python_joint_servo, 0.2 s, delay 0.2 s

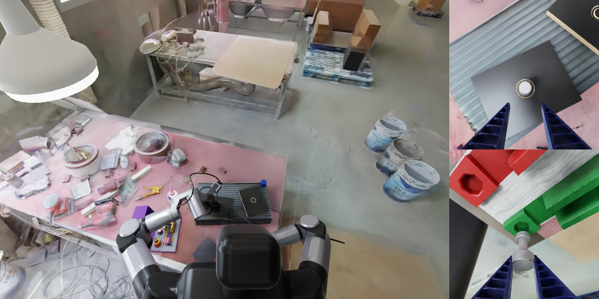R joints -67 -43 86 -132 -75 90 -16, 90 -145 74, -26 -17 -95, 53 -85 0, 26. L joints -61 51 -48 -110 54 74 56, 457 64 184, 45 -31 -84, -57 -82 0, 41. Camera -73 43 1234, 66 -3 -75, -2 -100 2
right.servo_j([-1.166, -0.748, 1.500, -2.299, -1.312, 1.579, -0.280])
right.gripper.move(0.026)
left.servo_j([-1.061, 0.882, -0.842, -1.927, 0.942, 1.284, 0.974])
left.gripper.move(0.041)

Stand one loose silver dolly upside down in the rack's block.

right.servo_j([-1.182, -0.738, 1.547, -2.282, -1.288, 1.540, -0.273])
right.gripper.move(0.012)
left.gripper.move(0.042)
